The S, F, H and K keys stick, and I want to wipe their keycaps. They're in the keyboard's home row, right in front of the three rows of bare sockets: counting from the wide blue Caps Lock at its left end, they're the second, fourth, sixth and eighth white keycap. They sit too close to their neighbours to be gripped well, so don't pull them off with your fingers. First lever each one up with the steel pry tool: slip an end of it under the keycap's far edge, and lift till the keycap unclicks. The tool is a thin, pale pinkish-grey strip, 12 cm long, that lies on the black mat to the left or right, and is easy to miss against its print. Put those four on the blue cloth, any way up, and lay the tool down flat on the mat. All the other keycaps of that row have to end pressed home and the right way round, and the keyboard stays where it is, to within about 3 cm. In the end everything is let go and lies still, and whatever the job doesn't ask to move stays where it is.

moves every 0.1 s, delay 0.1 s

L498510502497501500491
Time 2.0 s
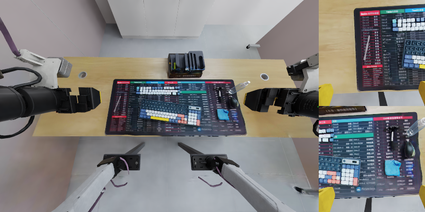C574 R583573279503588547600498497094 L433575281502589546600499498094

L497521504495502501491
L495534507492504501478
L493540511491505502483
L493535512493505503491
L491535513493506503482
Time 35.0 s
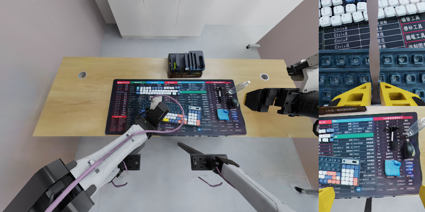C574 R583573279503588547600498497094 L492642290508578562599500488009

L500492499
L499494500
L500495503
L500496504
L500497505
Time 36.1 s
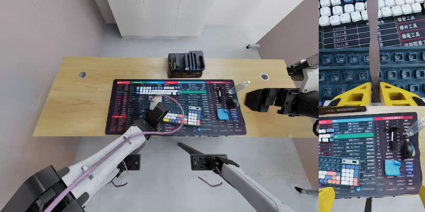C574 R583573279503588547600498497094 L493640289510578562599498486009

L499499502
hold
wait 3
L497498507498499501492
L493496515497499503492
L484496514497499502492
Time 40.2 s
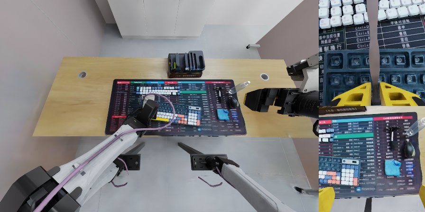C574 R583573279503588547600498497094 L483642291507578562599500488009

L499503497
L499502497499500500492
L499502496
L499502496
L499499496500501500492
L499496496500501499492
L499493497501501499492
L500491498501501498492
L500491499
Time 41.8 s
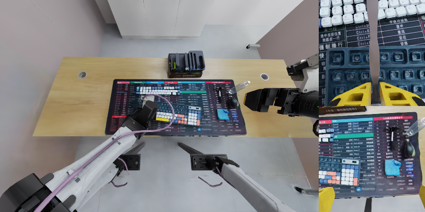C574 R583573279503588547600498497094 L482641290508578562599499487009

L502496504
L502496504
L502496504
L502496504
L502496504
L502496504
L501497503
L501497503
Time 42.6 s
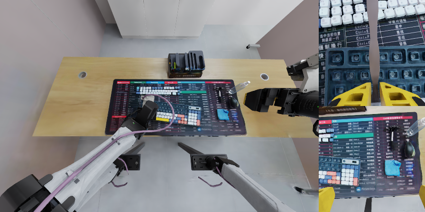C574 R583573279503588547600498497094 L483641290509578562599498487009

L501498502
L500498502
L500498502
L500498501
L500498501
L500498501
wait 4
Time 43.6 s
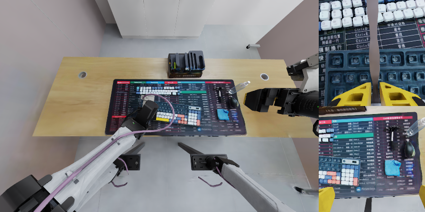C574 R583573279503588547600498497094 L483640291510577563599498487009

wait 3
L500497508498500502492
L500494516496500503492
L492486518493500503492
L481488511490500504492
L473498500485501504492
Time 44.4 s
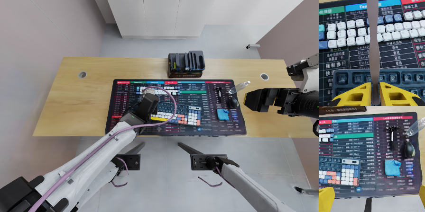C574 R583573279503588547600498497094 L483633298508576564599499489009

L472505493483503504492
L470509492480505504492
L469512492479506503492
R491507500498500500495 L467516492477507503492
R482514500497501500495 L467522490476508503492
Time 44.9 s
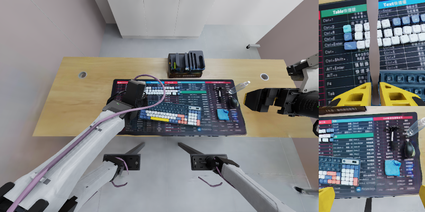C574 R583573279503588547600498497094 L470629301504585553599502490009

R472522500494502501486 L470524488476508502492
R468525500494504501489 L474521487478508502492
R473521501496505500494 L479518488480507501492
R473522501496507500489 L480517489481507500492
R473522502496507500489 L478517489481506500492
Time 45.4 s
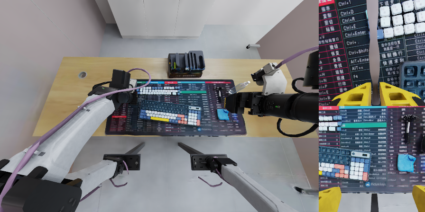C574 R570582278500592538600499500077 L456632302501594535599504485009

R474521502496507500494 L479517489482505500492
R473524503495507500489 L479517489482505500492
R472527504494508499490 L479516488481505499492
R473527504494507499495 L480516489482505499492
R472527503494507499489 L482516488481505499492
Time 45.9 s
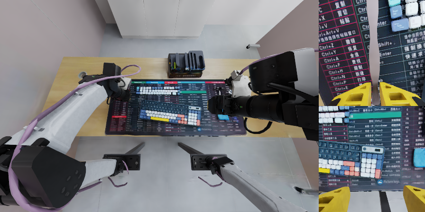C574 R557590278501595531600499499059 L446633304499598521598505481009

R472527503495507500489 L486516486480505499492
R473525503495507500494 L489516486480504499492
R472527503494507499482 L489525485484503499492
R470527503494506499482 L489535484487502498492
R471527501494506499490 L489539485490501498492
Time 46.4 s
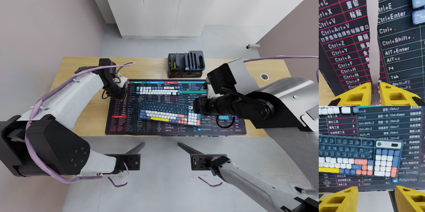C574 R544600279501597522600500495036 L439636305498600508597504476009

R471527501494506499500 L494541486491500498492
R470528500494506499500 L498540487492500498492
R471527500494505499500 L501537488493500497492
R469527500494505500500 L502529488494500497492
R467526501494505501500 L502522488494500497492
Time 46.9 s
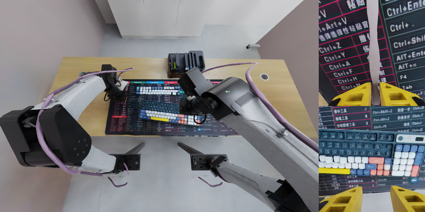C574 R531611279503599514600498493031 L437645304498600504597503475009

R468523501494504501500 L502517488494499498492
R465522502494504501500 L502517487493499498492
R464522501494504502500 L502517485493499498492
R466521501494504501500 L502517485493499497492
R469522499493504501500 L502515486493499498492
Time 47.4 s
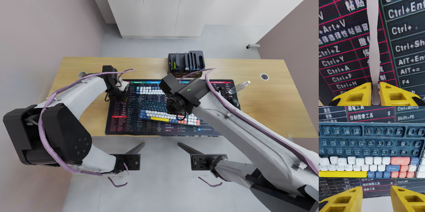C574 R518621279503600506600497491031 L437647304498600504597503475009

R470521499492504501500 L501509491495499498492
R480514498494504501500 L502503495497499498492
R483515498496503500500 L502500497
R487516497497502499500 L501499497
R486519498 L501499498
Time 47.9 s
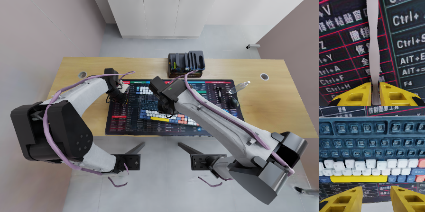C574 R509628280501600499599499488031 L437650302499600500597501475009

R489517498
R492514499
R495512499
R496513498
R497514497
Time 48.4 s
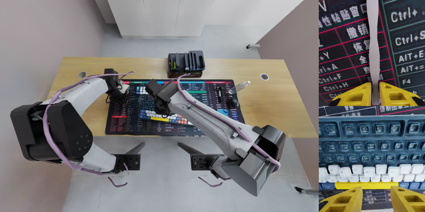C574 R505633281500600499599500487031 L437650301500600499597500475009

R498516495498501498500
R499516494498501497500
R500517494497501497500
R501514494497500497500
R503512494497500497500
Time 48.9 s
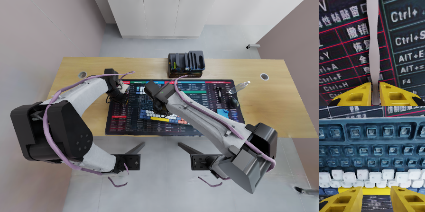C574 R503636281499600500599501487031 L437650301500600499597500475009

R504510493497500497500
R504509493497500497500
R505508493497500496500
R505508493497500496500
R505507493497500496500
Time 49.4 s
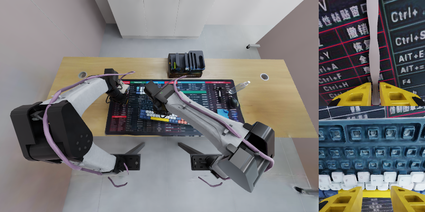C574 R503637281499600500599501487031 L437650301500600499597500476009

R505506494497501497500
R504503496
R502500498
hold
hold
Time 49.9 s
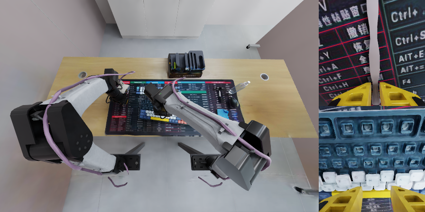C574 R504639280502600498599498487031 L437650301500600499597500476009

hold
hold
hold
R498503502 L500500501501500501518
R496506502 L500500501501500501518
R495508502 L500500501501500501514
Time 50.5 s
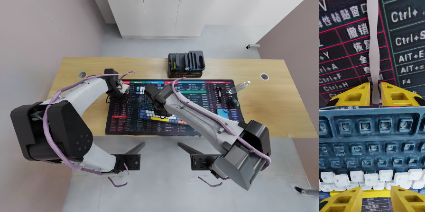C574 R504639279503600497599497486031 L437650301500600499597500476018

R494508503
R495507503
R496508503
R497508503
R498507502
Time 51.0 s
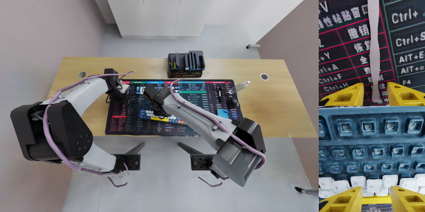C574 R503642279503600497599497486031 L437650301500600499597500476025

R498504502
R498502502
R498502501
R498502501
R499501501
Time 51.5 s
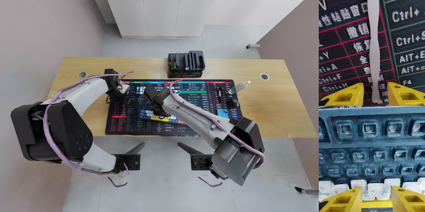C574 R503643280502600497599497486031 L437650301500600499597500476025

hold
hold
hold
hold
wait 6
R500500500500500500478
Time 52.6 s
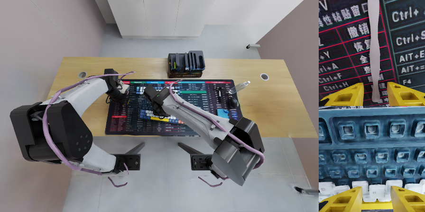C574 R502643280502600498599498486031 L437650301500600499597500476025

R501500500500500500478
R501500500500500500489
R500499500500499500494
R499499500500500500494
R499499500500500500494
